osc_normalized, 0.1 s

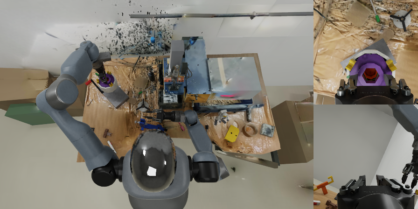R 320 73 241, 3 99 16, 90 -10 43, 25. L 565 328 254, 2 0 -100, -97 -24 -2, 60. Camera -16 -15 1283, 36 1 -93, -1 -100 -1

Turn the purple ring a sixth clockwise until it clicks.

[0.000, 0.000, 0.000, 0.000, 0.000, 0.000, 0.51, 0.001, 0.001, -0.010, 0.001, -0.001, -0.116, 0.18]
